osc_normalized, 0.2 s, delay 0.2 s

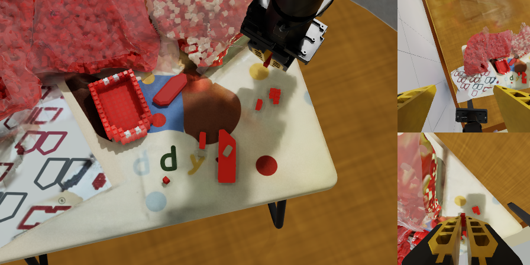R 387 -108 64, 5 7 -100, -56 -83 -8, 5. L 273 359 315, 48 2 -87, 2 -100 -1, 94. Camera -2 4 703, 39 -1 -92, -1 -100 1

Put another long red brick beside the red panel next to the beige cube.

[-0.266, 0.190, -0.027, -0.035, 0.001, 0.267, 0.96, 0.000, 0.000, 0.000, 0.000, 0.000, 0.000, -1.00]
